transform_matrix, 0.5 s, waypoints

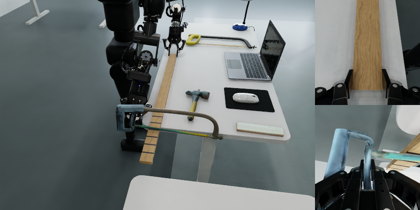R 188 -612 50, -10 -75 -66, 98 3 -18, 14. L 263 42 16, 1 -61 -79, -100 -2 1, 46. Camera 434 -1277 703, -16 76 -63, 98 19 -2
right matrix: -0.150 0.984 -0.100 0.188 0.666 0.025 -0.745 -0.612 -0.730 -0.178 -0.659 0.050; gripper: 0.014
left matrix: 0.021 -1.000 0.006 0.263 -0.790 -0.020 -0.612 0.042 0.612 0.008 -0.791 0.016; gripper: 0.046

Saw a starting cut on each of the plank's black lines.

right matrix: -0.150 0.982 -0.111 0.069 0.650 0.013 -0.760 -0.613 -0.745 -0.187 -0.641 0.054; gripper: 0.000
left matrix: 0.021 -1.000 0.006 0.263 -0.790 -0.020 -0.613 0.042 0.613 0.008 -0.790 0.016; gripper: 0.000
